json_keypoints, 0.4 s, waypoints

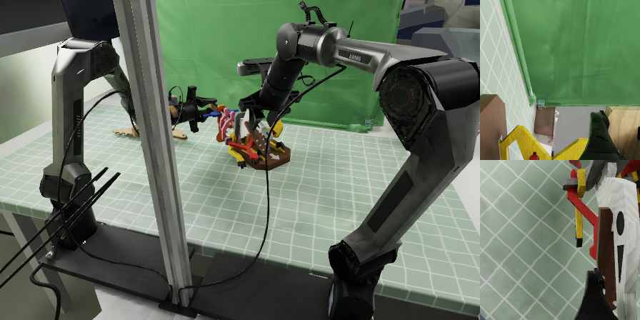R 244 -64 226, 31 34 -89, 69 -72 -3, 42. L 466 150 155, 85 -52 -4, 3 -1 100, 24. Camera -390 -207 531, 81 25 -54, 29 -96 0
{"right": {"points": [207.1, -104.9, 332.1, 223.1, -41.8, 226.7, 265.8, -86.1, 224.6]}, "left": {"points": [364.0, 213.0, 158.9, 466.9, 149.9, 176.5, 465.4, 150.5, 132.9]}}

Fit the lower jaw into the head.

{"right": {"points": [179.2, -116.4, 368.2, 210.2, -52.1, 267.0, 253.0, -95.6, 271.0]}, "left": {"points": [364.0, 213.0, 158.9, 466.5, 150.1, 164.7, 465.8, 150.3, 144.7]}}
